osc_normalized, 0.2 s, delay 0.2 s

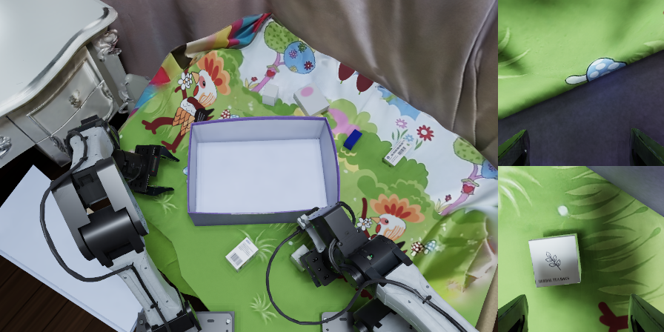R 144 -94 84, 24 18 -95, 55 -83 -2, 66. L 346 243 65, 13 -64 -76, 93 -19 32, 67. Camera -33 51 928, 42 0 -91, -1 -100 -1

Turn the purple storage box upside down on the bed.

[0.092, -0.088, 0.068, 0.115, 0.096, -0.280, -0.36, 0.000, 0.000, 0.000, 0.000, 0.000, 0.000, -0.37]
